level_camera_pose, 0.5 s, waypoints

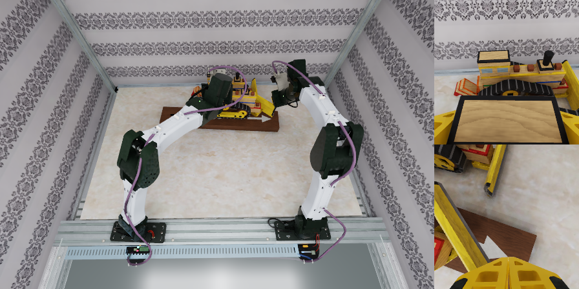R 248 691 611, -16 84 51, 95 0 30, 0. L -6 612 611, 5 42 91, 100 0 -6, 63. Camera 848, -1 87 49, 100 1 0
R562673403484584551595500530000 L499653403505542591600500494063

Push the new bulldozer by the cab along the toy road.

R562676394484583553595500530000 L499653403505542591600500494022
